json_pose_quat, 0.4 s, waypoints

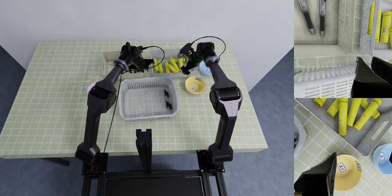R 488 -222 135, 32 4 -95, 67 -72 19, 99. L 485 39 113, 24 -27 -93, 9 -95 30, 21. Camera -138 14 894, 48 2 -87, 0 -100 -2
{"right": {"position": [0.488, -0.222, 0.135], "rotation": [0.042, 0.913, 0.373, 0.158], "gripper": 0.099}, "left": {"position": [0.485, 0.039, 0.113], "rotation": [0.146, 0.981, 0.061, 0.114], "gripper": 0.021}}

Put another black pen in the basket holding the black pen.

{"right": {"gripper": 0.100}, "left": {"position": [0.361, -0.065, 0.101], "rotation": [0.126, 0.989, 0.066, 0.030], "gripper": 0.022}}
